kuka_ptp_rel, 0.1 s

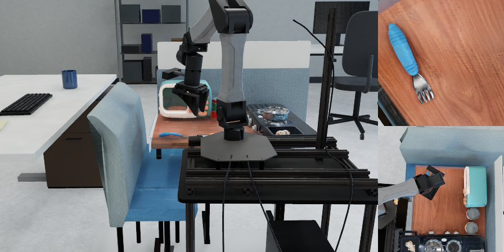R joints 25 89 59 -52 -4 -36, 240 94 97, 9 11 -99, 87 -49 3, 50. Camera -1112 144 446, 96 -1 -29, -1 -100 0

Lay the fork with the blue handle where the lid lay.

PTP_REL {A1 0.83, A2 0.29, A3 0.50, A4 0.01, A5 -0.63, A6 -0.82}
GRIP(50.8)
